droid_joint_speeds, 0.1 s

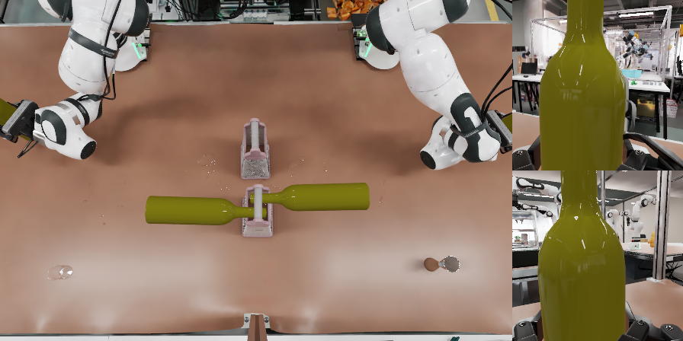R joints 50 53 -55 -137 -45 121 150, 326 -846 139, -40 -92 -1, -92 40 -2, 77. L joints -43 56 53 -128 50 121 -150, 377 880 140, -36 93 -1, 93 36 2, 77. Camera 832 8 1061, -31 0 -95, 1 100 0

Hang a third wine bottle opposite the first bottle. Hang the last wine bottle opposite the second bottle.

[0.16, -0.09, -0.13, -0.09, 0.02, -0.02, -0.08, 0.60, -0.13, -0.08, 0.11, -0.09, 0.00, -0.01, 0.07, 0.59]
